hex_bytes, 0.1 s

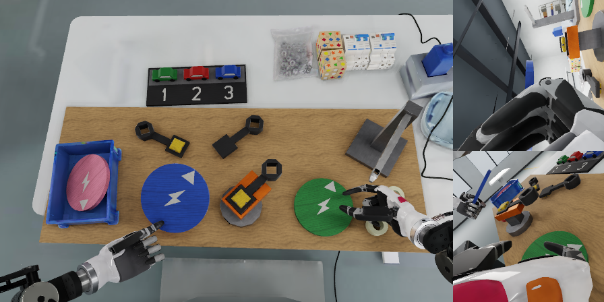R 219 776 174, -93 29 22, 36 57 74, 44, tips -25 113 190, -27 174 197, -32 130 140, -50 131 138, -69 135 136. L -153 723 121, 78 -24 58, 6 95 31, 10, tips 24 131 187, 25 164 192, 33 132 139, 50 134 137, 68 137 135. Camera 875, -4 94 35, 100 4 0

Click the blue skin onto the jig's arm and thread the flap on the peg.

8717248C98468928F59738008008008008008008008008008008008008008008008517C192982E7CB815FFF800800800800800800800800800800800800800800800
